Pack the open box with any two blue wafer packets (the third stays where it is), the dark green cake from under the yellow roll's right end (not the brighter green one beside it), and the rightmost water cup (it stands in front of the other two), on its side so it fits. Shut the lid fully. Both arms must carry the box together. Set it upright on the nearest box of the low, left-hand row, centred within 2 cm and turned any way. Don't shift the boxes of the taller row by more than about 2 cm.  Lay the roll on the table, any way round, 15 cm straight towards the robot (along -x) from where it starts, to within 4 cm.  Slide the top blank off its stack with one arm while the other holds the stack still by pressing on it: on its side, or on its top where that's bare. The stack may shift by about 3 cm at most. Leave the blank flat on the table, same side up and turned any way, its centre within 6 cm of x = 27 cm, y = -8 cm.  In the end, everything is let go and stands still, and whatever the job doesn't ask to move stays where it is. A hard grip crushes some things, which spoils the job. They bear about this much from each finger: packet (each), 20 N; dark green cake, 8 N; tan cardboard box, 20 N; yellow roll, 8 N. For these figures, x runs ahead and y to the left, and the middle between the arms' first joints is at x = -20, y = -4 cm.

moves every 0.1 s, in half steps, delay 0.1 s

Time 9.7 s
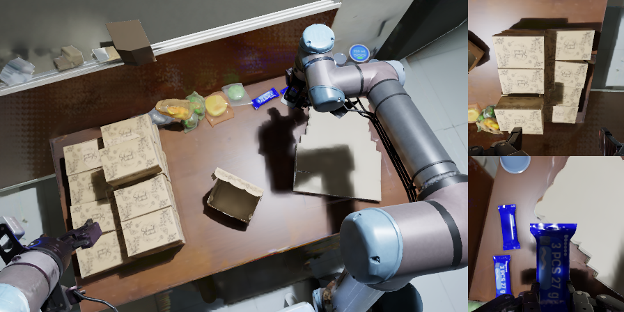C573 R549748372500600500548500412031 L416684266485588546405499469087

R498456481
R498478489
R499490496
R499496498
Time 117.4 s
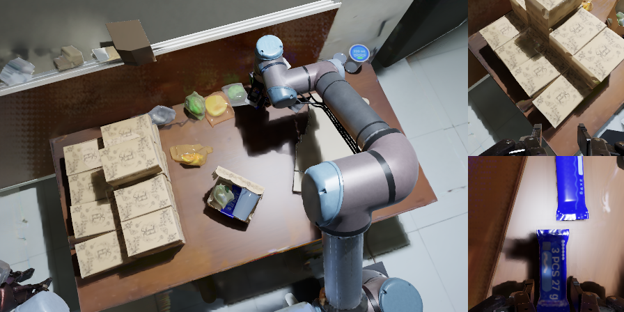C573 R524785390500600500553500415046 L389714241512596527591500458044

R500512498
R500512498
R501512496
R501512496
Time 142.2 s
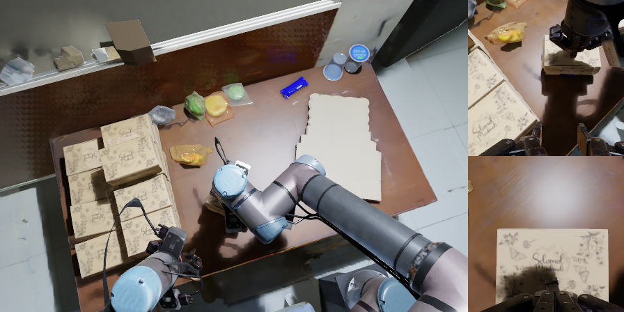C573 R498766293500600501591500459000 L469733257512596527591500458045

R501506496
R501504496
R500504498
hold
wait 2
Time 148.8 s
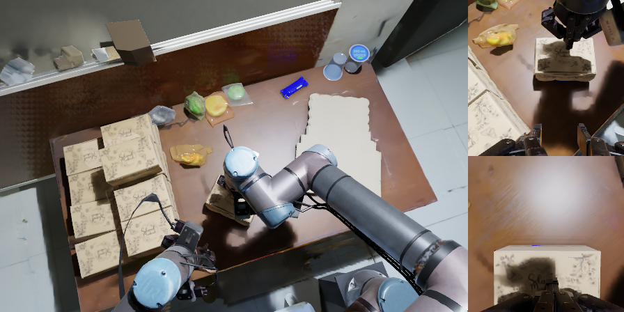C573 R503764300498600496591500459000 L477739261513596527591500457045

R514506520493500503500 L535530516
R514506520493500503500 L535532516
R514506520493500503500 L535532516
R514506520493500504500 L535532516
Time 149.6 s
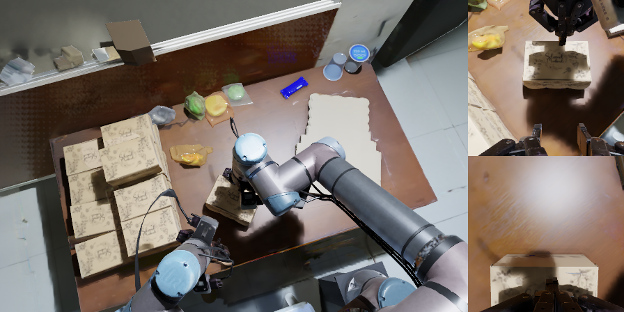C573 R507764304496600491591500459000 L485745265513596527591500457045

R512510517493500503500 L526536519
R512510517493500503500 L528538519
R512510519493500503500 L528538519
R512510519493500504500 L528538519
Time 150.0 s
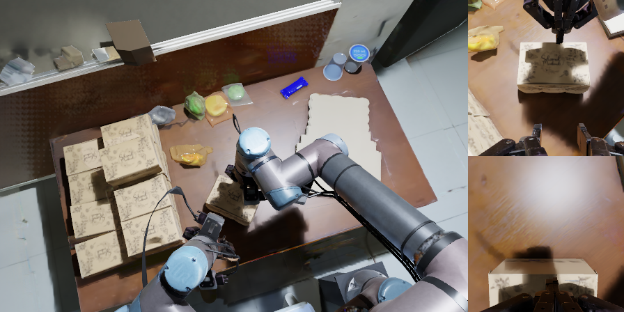C573 R508765306495599489591500459000 L489749267513596527591500457045

R509508514493500503500 L522530513
R507510512493500503500 L519530515
R506512510493500503500 L517534514
R506514510493500503500 L516538518
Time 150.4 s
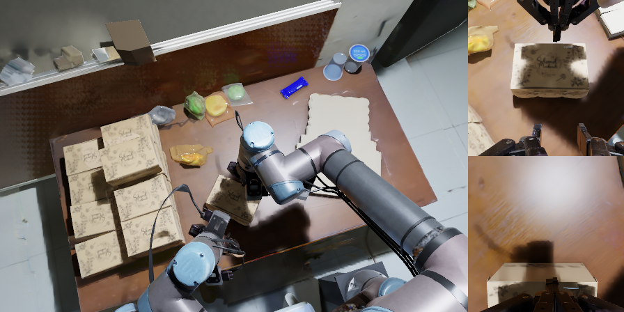C573 R509766308493599486591500459000 L492753269513596527591500457045

R506516510 L516540518
R506518510 L516542520
R506518510496500501500 L516544520
R506518510495500503500 L516544520
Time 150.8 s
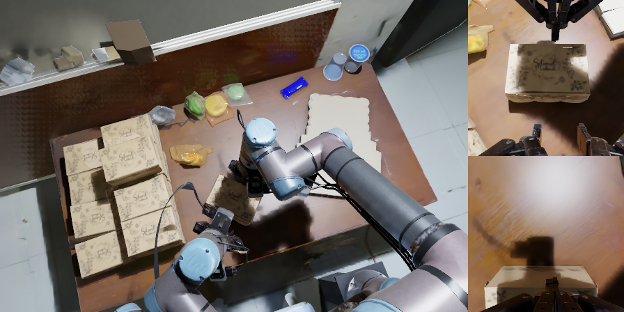C573 R510767310493598484591500459000 L494757271512596527591500457045

R504514507 L511534515
R503514507 L509534514
R501514504496500501500 L509536514
R501516502 L508540516
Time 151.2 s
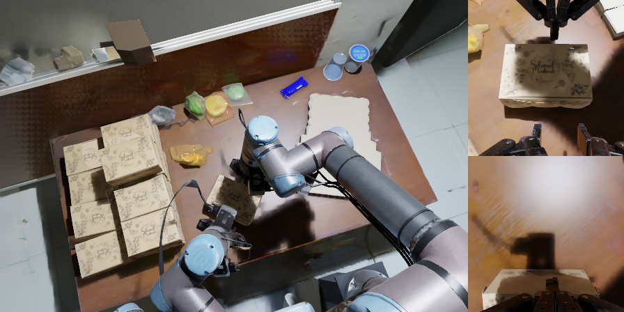C573 R511769311492598483591501459000 L496762274512596527591500457045

R501518502 L507542516
R501516502496502501500 L507540516
R501516502 L505538515
R501514502 L505536514
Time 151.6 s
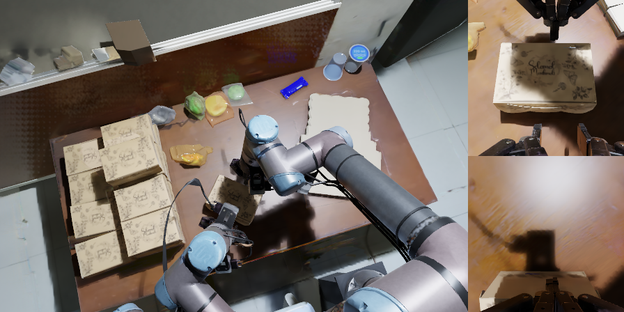C573 R511771311491598482591500458000 L497766276512596527591500457045

R501514502 L503532513
R500512500 L504528509
R500514498 L502524509
R501514496 L502522509
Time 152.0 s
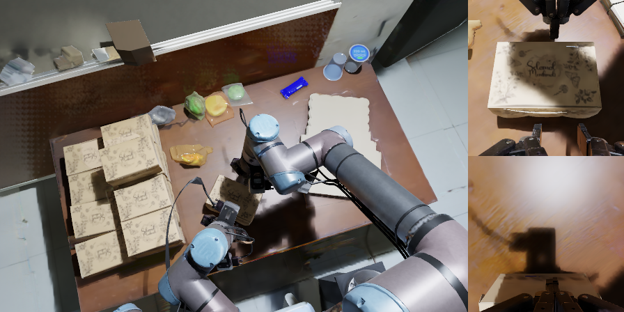C573 R511772312491598481591500458000 L498770277512596527591500457045

R499514496 L502522509
R499514496 L503520507
R499514496498500501500 L503518507
R499514496 L501518506
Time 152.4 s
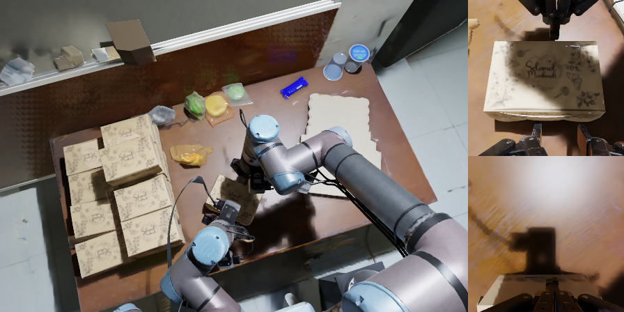C573 R511773311491598481591500458000 L498772278512596527591500457045

R499512494 L501516504
R501512496 L501514504
R501512496 L501514504
R501510496 L501512504
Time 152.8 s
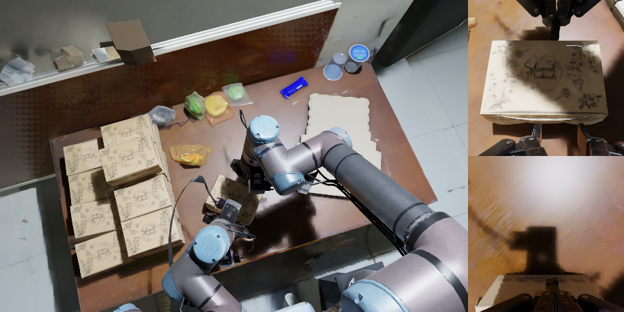C573 R511774311490598481591501458000 L498774279512596527591500457045

R499510496 L499512504
R499510496 L499510504
R499510496 L500510502
R499508496 L501508502
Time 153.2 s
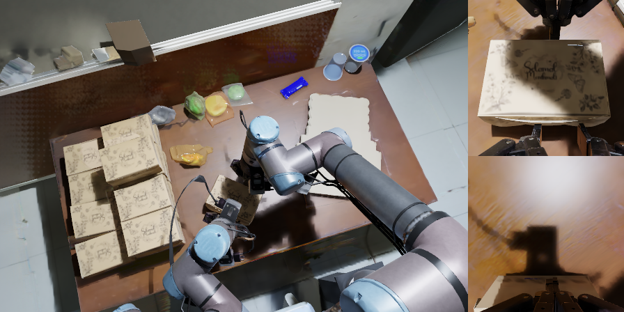C573 R511774311490598481591501458000 L499775280512596527591500457045

R499508496 L501508502
R499508496 L501508502
R499508494 L501510504
R499508496 L501510504
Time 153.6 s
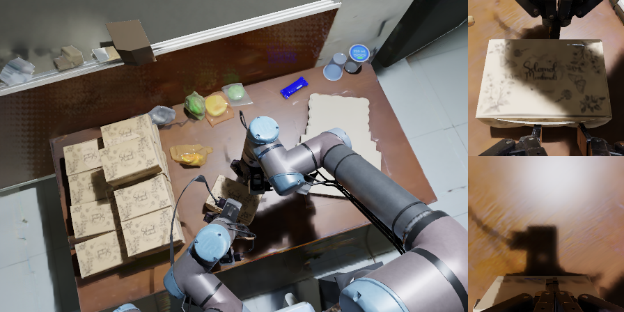C573 R511775311490598480591501458000 L499776280512596527591500457045

R499508496 L501508504
R501506496 L501508504
R500506498 L500506502
R500504498 L500504502
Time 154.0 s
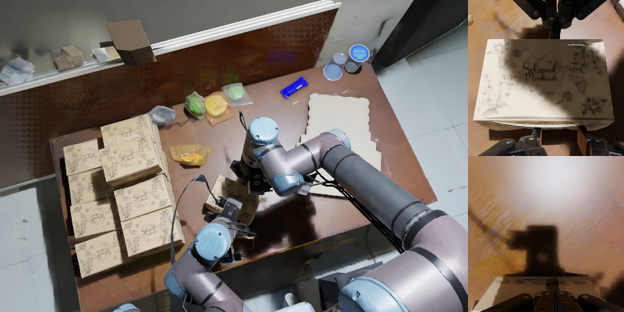C573 R511776311490598480591501458000 L499777281512596527591500457045

hold
hold
hold
R499500498
R499500496 L501500502
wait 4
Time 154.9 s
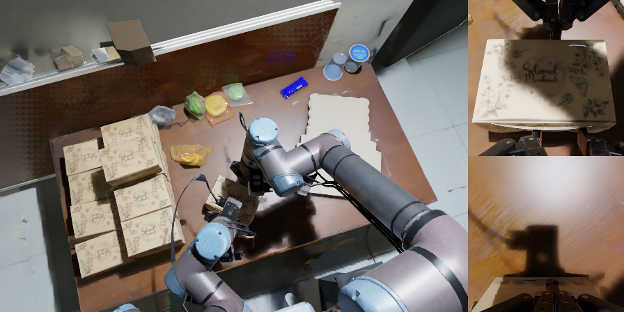C573 R510776310490598480591501458000 L499777281512596526591500458045

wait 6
R495466497 L496466501
R490432498 L492432500
R484400496 L487400501
R480378497 L484378500
R476366496 L480368499
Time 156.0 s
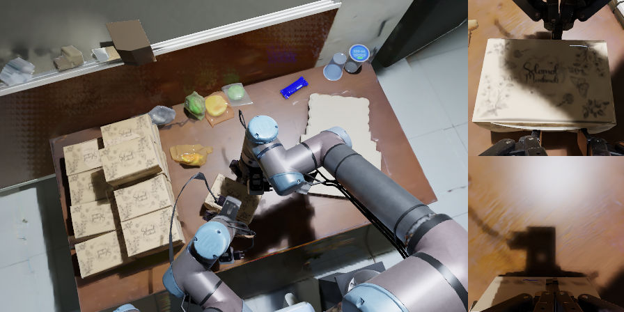C573 R510770310490597480591500458000 L498771281512596526591500458045

R472362496 L476362498
R470360495 L474360498
R470358495 L474358498
R470358495 L472358497
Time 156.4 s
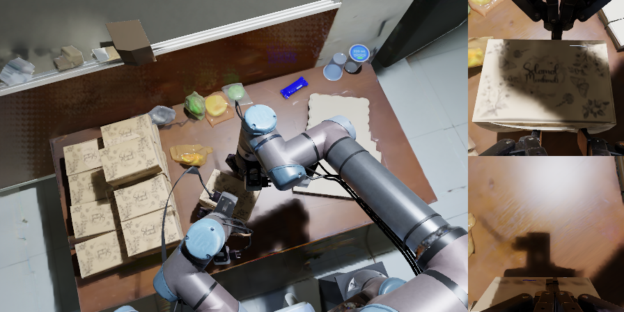C573 R507755310491598480591500458000 L495756281512596526591500458045

R470356495 L472358497
R477390495 L478390497
R482422496 L486424499
R489452495 L492456498
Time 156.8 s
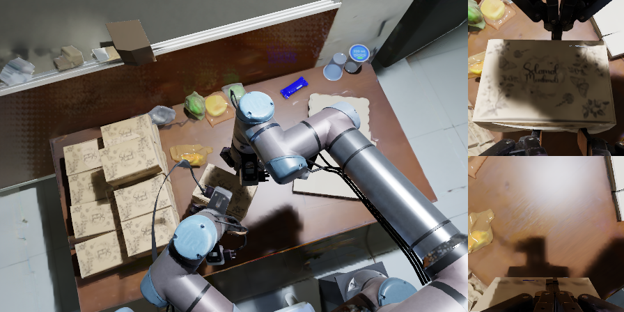C573 R504740310491598480591500458000 L492740280512596526591500457045

R495474497 L496476499
R497484497 L498488500
R497490497 L500492500
R496492499 L500494502
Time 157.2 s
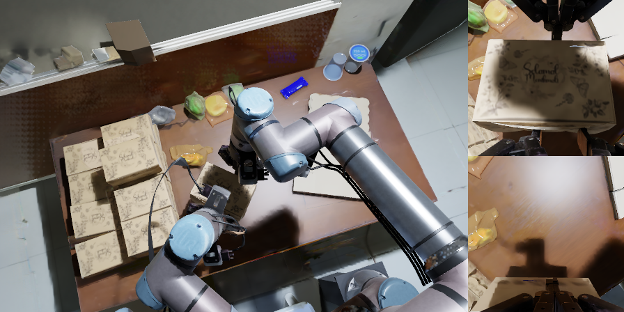C573 R503736309491598480591500458000 L492737280512596526591500457045

R498492500 L500496502
R498494500 L500496502
R499494498
R499494498
R489494493 L489496495
R480494487500504500500 L480496491500504500500
R472492481500506500500 L468496488500506500500
R466492478500508500500 L460496485500508500500
R464494477500510502500 L457498484500510500500
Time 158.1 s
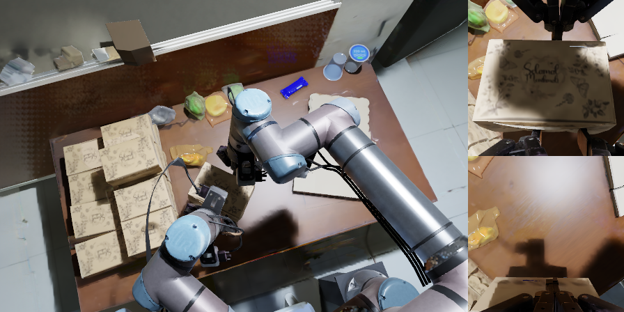C573 R502735308490598480590500457000 L490736279513596526590500456045

R463494475500510502500 L455496483500510500500
R461494474500510502500 L453496481500510500500
R461494474500510502500 L453496481500510500500
R468496478498508500500 L462498485502508500500
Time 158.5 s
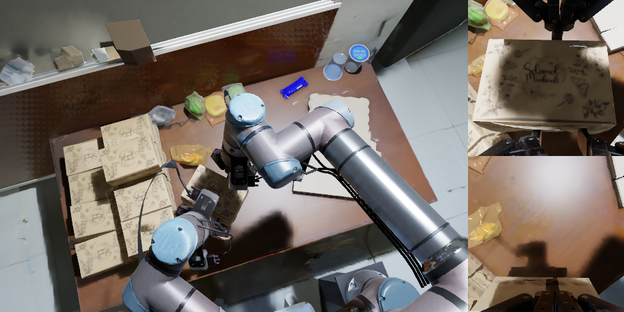C573 R497735306489598481588500453000 L484736277514596525588500453045

R468496480500508500500 L462498485502508499500
R468496478500508500500 L460498485502508499500
R466494478500510500500 L459498484500510500500
R462494477500510500500 L457496484500510500500
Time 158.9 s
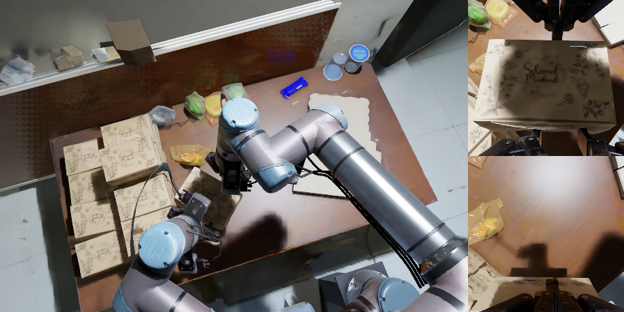C573 R494735303489598481586500450000 L480735275515596525586500449045

R463494475500510502500 L455496481500510500500
R461494474500510502500 L453496481500510500500
R461494474500510502500 L453498481500510500500
R461494474500510502500 L453498481500510500500
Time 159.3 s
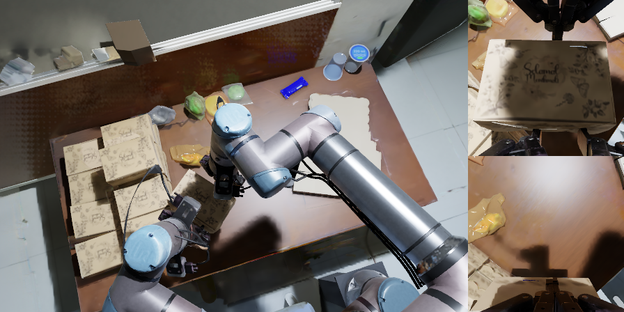C573 R490735301488597481584500446000 L474735273516596524584500446045

R468494480500508500500 L462498485500508500500
R468494480500508500500 L462498485500508500500
R468494480500508500500 L462498485500508500500
R464494477500510500500 L459498484500510500500
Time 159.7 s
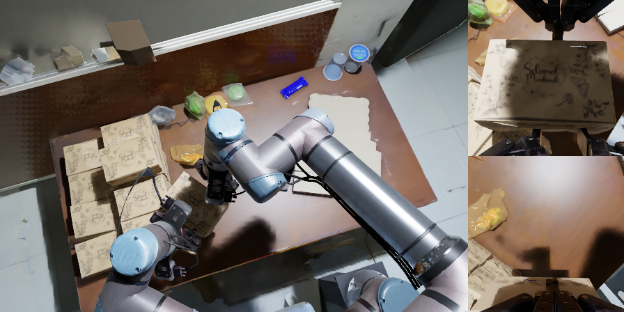C573 R486734298487597482582500443000 L469735272517596524582500443045

R462494477500510500500 L457498484500510500500
R460494476500510502500 L455498481500510500500
R460494476500510502500 L455498481500510500500
R461494474500510502500 L455498481500510500500
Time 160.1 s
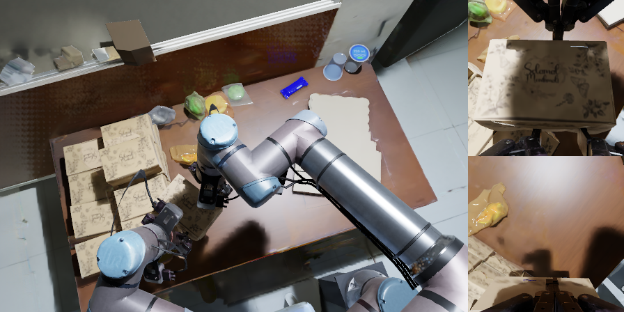C573 R482734295487597482579500439000 L464734270518596523580500439045

R461494474500510502500 L453498481500512500500
R468494480500508500500 L464498485500508500500
R468494480500508500500 L464498485502508500500
R467494482500508500500 L462498485502508499500
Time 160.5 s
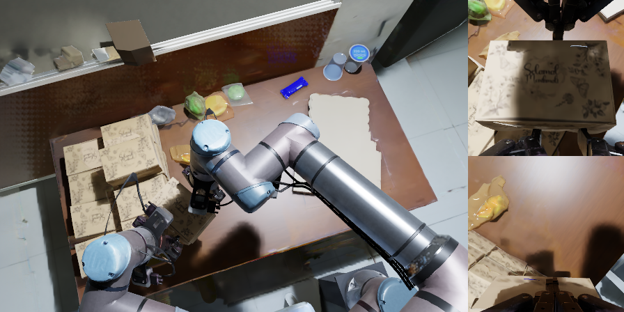C573 R478734292486597482577500436000 L459734268518596522577500436045

R466494480502510500500 L460496485502510499500
R462494479502510500500 L457498484500510498500
R460494476502510500500 L455498481500510500500
R460494476502510500500 L455498481500510500500
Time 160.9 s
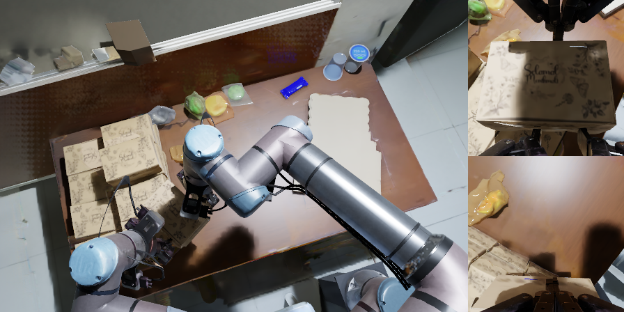C573 R474734290485597483574500433000 L454734266520596522575500433045

R460494478500510502500 L455498483500512500500
R460494478500512502500 L455498483500512500500
R469494482500508502500 L466498486500508500500
R469494482500508502500 L464498485500508500500
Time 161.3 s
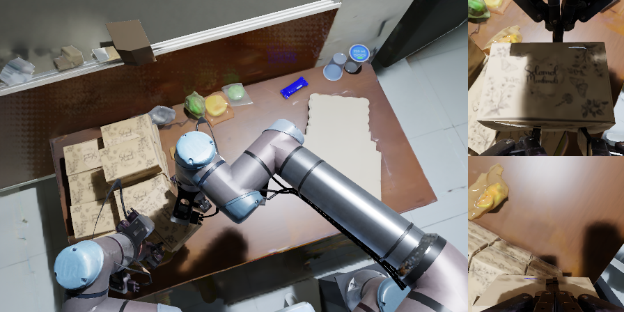C573 R469734287485597484571500430000 L449734264520596521571500430045

R467494482502508500500 L464498485500508500500
R463494481502510500500 L460498485500510500500
R462494479502510500500 L457498484500510500500
R460496478502510500500 L457498484500510500500
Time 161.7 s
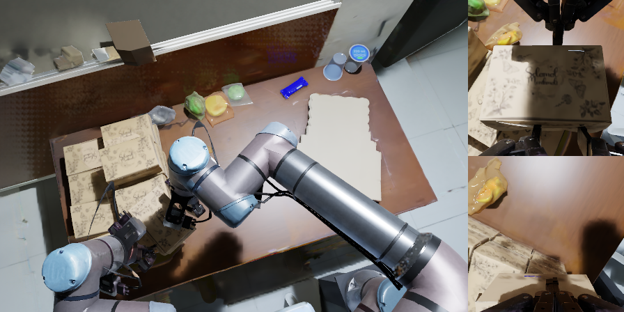C573 R466733285484597484569500428000 L444734262521596520569500428045

R460496478500510500500 L455500483500510500500
R458496478500510500500 L455500483500510500500
R460496478500510500500 L454500485500510500500
R458496478501510502500 L454500485500512500500
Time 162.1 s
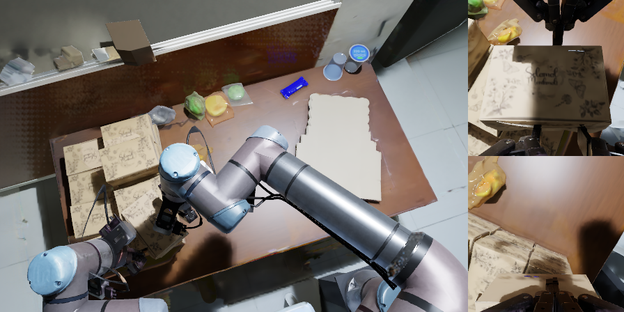C573 R461733282484597485566499425000 L439734260522596519566500425045

R458496478501510502500 L454500485500512500500
R458496478501512502500 L455500483500512500500
R458496478502512500500 L455500483500510500500
R458496480500512500500 L455500483500510498500
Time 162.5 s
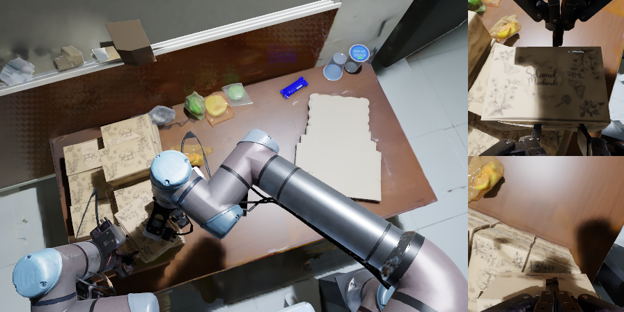C573 R457734279483597486562500422000 L433734259522596518562500422045

R458496480500510500500 L455500483500510498500
R458496480500510500500 L454500485500510498500
R459496480502510500500 L454502485498510500500
R460496478502510500500 L454502485498510500500
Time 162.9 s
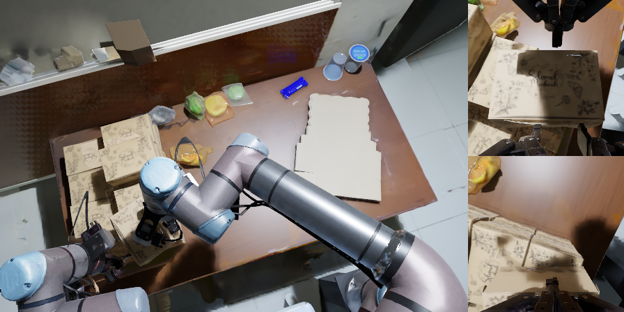C573 R452733276482597486559499419000 L428734257524596518559500419045

R460496478502510500500 L455502483498510500500
R458496478502510500500 L455502483500510500500
R458498478500510500500 L453500483500512500500
R458498480500512500500 L453500483500512500500
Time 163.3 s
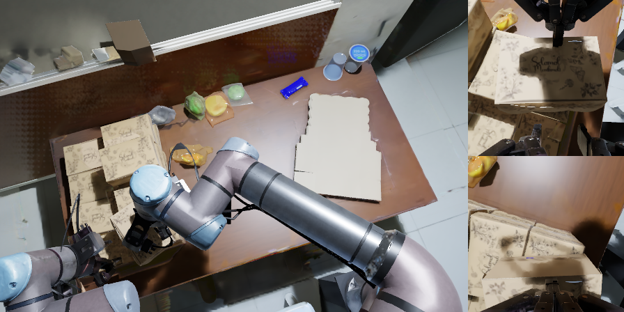C573 R447733273482598487555500417000 L422734255524596516555500417045

R458498480500512502500 L453500483500512500500
R458498480501512502500 L453502483500510500500
R459498480501510502500 L456502486500510500500
R458498480502510500500 L456502486500510500500
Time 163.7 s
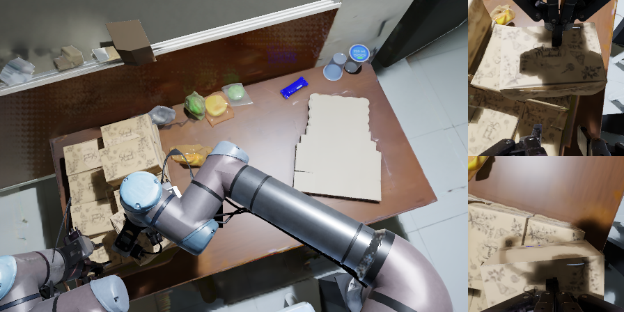C573 R442734270481597488551499414000 L416734253525596515551500414045

R458498480502510500500 L456502486500510500500
R458498480500510500500 L454504485500510500500
R458500478500510500500 L455504483500510500500
R458500478500510500500 L453504483500510500500
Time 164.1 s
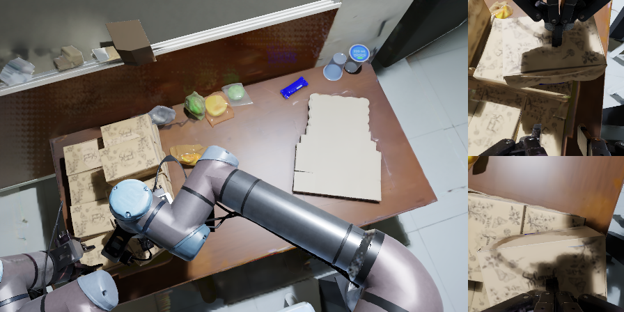C573 R437734267480597489548500412000 L411734252526596514548500412045

R456500477502510500500 L453504483500510500500
R456500479502510500500 L453504483498510500500
R461500483502510500500 L460504486498508500500
R463506483500508500500 L462510487498508500500
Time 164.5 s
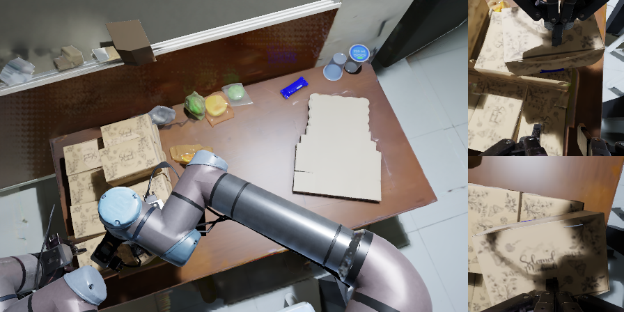C573 R432734265480597490544500410000 L405735250526596513544500410045

R463512483500508500500 L462514487500508500500
R463518483500508500500 L462518487500508500500
R463524481500508500500 L460522486500508500500
R464530479500506500500 L458522486500508500500
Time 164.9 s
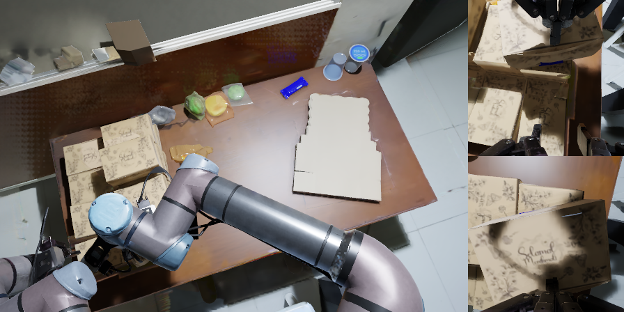C573 R428734263479597491541500409000 L400736248527596512541500409045

R464532479500506498500 L458524486500506500500
R471532483500506498500 L464520487
R500500500500500500500 L500500500500500500500
R500500500 L500500500
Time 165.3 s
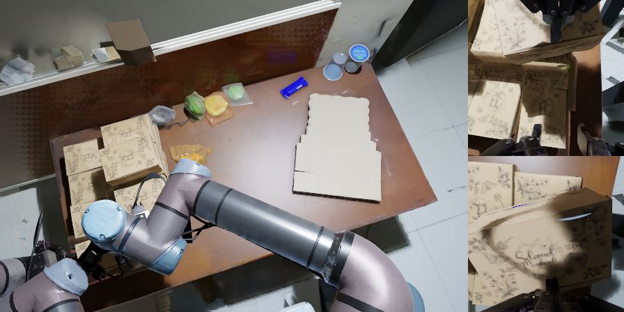C573 R424735260478597492539501408000 L396739247527596511538500408045

R500490500 L506496501
R500488498 L504498501
R500488498
R500488500
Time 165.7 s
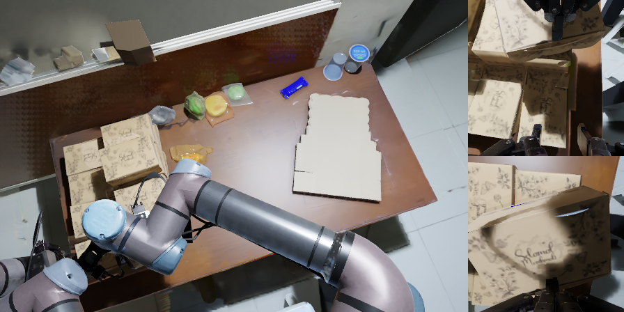C573 R424735260478597491539501408000 L396739247527596511539500408045

R500488502
R500490502
R500492502
R500492502
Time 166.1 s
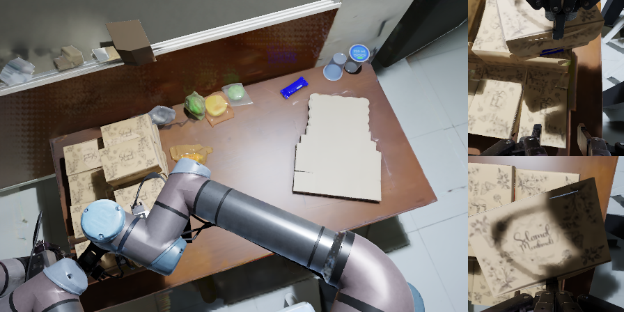C573 R424735260478597491539500408000 L396739247527596511539500408045

R500496502
hold
hold
hold
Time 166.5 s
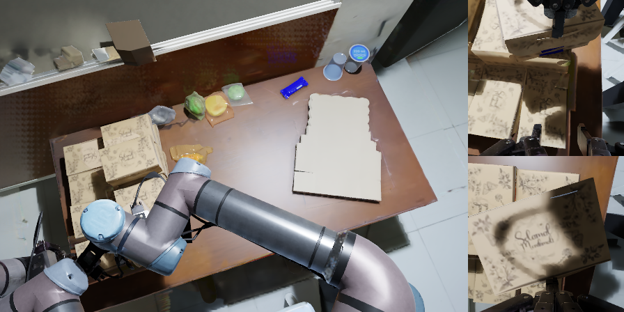C573 R424734260478597491539501408000 L396739247527596511539500408045

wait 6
R510496502500496500500 L512500501500496500500
R517490506500490500500 L524500502500492500500
R526484510500486500500 L536500502500488500500
R532478512500482500500 L543500502500484500500
R530480511500484498500 L539500501500486500500
R534484514499484498500 L539502501500486500500
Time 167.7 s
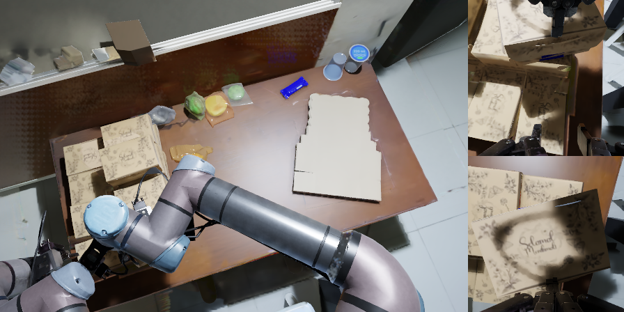C573 R427732262478597491544501410000 L400739247527596513543500410045

R536488515499482498500 L538502503500486500500
R539490517499480498500 L540502503500486500500
R543492518498478500500 L542502504500484500500
R543492518500480500500 L542502504500486500500
